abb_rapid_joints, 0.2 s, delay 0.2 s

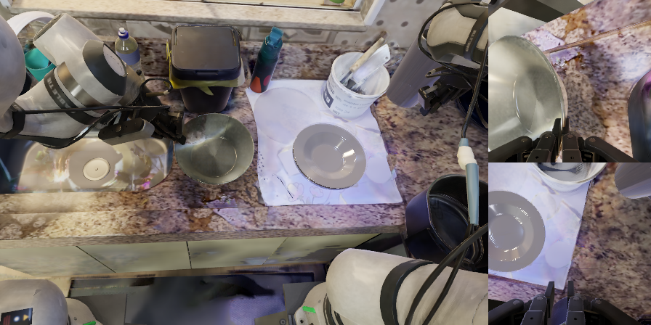R joints -21 -15 -6 -137 -8 125 -37, 413 -533 285, 2 -10 -99, 24 -96 10, 19. L joints 8 0 -27 -144 -53 136 -148, 405 52 162, -11 -55 -83, 14 82 -56, 6. Camera -16 0 844, 46 -13 -88, -7 -99 11
T_ROB_R: MoveAbsJ [-21.0,-15.1,-5.5,-137.1,-7.8,125.1,-36.8], vmax, fine, tool0;
T_ROB_R: g_MoveTo 19.2;
T_ROB_L: MoveAbsJ [7.8,0.1,-27.5,-143.9,-52.9,136.4,-148.4], vmax, fine, tool0;
T_ROB_L: g_MoveTo 6.1;

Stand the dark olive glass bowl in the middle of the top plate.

T_ROB_R: g_MoveTo 18.7;
T_ROB_L: MoveAbsJ [3.4,7.5,-30.2,-135.9,-47.5,139.9,-156.8], vmax, fine, tool0;
T_ROB_L: g_MoveTo 0.0;
